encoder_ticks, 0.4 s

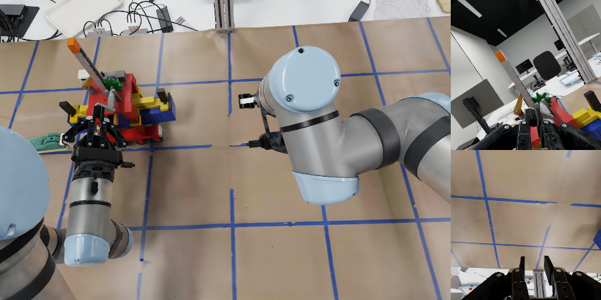R joints 108 -86 113 -146 -97 -169, 538 -95 254, 49 3 -87, -8 100 -1, 32. L joints -84 -127 -143 91 89 31, 533 290 246, 100 9 0, 8 -85 -52, 13. Camera 178 -25 797, 41 4 -91, -2 -100 -6
3276,1068,3335,387,948,129,32,1087,607,417,3078,3065,2406,13

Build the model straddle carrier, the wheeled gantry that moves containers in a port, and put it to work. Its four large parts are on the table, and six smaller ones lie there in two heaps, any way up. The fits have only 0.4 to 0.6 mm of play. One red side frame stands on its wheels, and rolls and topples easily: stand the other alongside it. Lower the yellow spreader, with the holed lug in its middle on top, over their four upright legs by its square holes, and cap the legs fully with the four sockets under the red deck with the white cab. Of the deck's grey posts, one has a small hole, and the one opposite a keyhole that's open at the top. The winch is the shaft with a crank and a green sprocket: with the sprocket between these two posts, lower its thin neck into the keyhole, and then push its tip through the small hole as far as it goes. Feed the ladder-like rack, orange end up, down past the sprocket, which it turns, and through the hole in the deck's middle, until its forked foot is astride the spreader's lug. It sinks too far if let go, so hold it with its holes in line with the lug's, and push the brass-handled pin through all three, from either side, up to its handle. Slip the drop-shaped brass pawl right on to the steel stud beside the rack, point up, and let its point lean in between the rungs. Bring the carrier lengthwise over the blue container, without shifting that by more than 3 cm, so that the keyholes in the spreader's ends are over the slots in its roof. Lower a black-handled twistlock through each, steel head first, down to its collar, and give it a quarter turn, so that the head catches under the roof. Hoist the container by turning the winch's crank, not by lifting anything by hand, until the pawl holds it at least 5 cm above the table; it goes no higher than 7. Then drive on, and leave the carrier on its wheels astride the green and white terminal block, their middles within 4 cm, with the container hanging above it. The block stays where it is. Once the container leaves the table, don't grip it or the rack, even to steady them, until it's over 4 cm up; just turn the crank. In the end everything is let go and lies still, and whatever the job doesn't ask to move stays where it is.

3276,1068,3335,387,948,129,32,1098,595,416,3091,3055,2276,0
